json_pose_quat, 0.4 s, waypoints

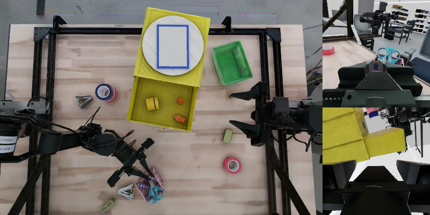R 39 -221 184, 19 98 -1, -95 19 25, 79. L -176 33 109, -69 -72 -4, -72 68 13, 9. Camera 1 3 699, 8 -2 -100, 0 -100 2
{"right": {"position": [0.039, -0.221, 0.184], "rotation": [0.483, -0.378, 0.602, 0.512], "gripper": 0.079}, "left": {"position": [-0.176, 0.033, 0.109], "rotation": [0.652, 0.326, -0.644, 0.231], "gripper": 0.009}}

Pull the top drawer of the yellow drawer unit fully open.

{"left": {"position": [-0.151, 0.050, 0.188], "rotation": [0.653, 0.324, -0.646, 0.227], "gripper": 0.000}}
